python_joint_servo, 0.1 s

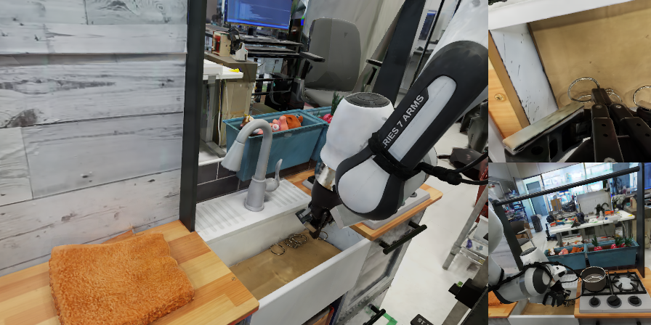R joints -6 76 -6 -85 -14 172 16, 650 -125 76, 16 -14 -98, 17 98 -12, 2. Camera 314 394 519, 69 -57 -44, -58 -80 13
arm.servo_j([-0.103, 1.318, -0.104, -1.492, -0.248, 2.999, 0.279])
arm.gripper.move(0.002)

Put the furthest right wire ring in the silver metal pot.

arm.servo_j([-0.138, 1.199, -0.068, -1.569, -0.243, 2.935, 0.261])
arm.gripper.move(0.000)
